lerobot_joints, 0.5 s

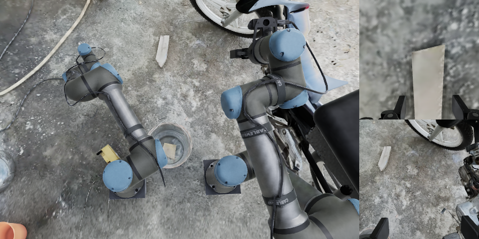R joints -73 -55 -110 -77 83 14, 379 -277 814, 50 1 -87, 2 -100 0, 88. L joints -61 -179 -45 -46 89 -95, 764 493 15, 0 1 -100, 83 56 0, 60. Camera -118 -3 1587, 32 -3 -95, -4 -100 1
{"right_j1.pos": -72.8, "right_j2.pos": -54.6, "right_j3.pos": -110.2, "right_j4.pos": -77.4, "right_j5.pos": 83.1, "right_j6.pos": 13.8, "right_grip.pos": 100, "left_j1.pos": -60.8, "left_j2.pos": -179.1, "left_j3.pos": -45.5, "left_j4.pos": -46.3, "left_j5.pos": 88.8, "left_j6.pos": -95.0, "left_grip.pos": 69}

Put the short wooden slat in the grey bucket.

{"right_j1.pos": -72.8, "right_j2.pos": -54.6, "right_j3.pos": -110.2, "right_j4.pos": -77.4, "right_j5.pos": 83.1, "right_j6.pos": 13.8, "right_grip.pos": 100, "left_j1.pos": -60.7, "left_j2.pos": -178.9, "left_j3.pos": -46.1, "left_j4.pos": -45.5, "left_j5.pos": 88.5, "left_j6.pos": -95.0, "left_grip.pos": 20}
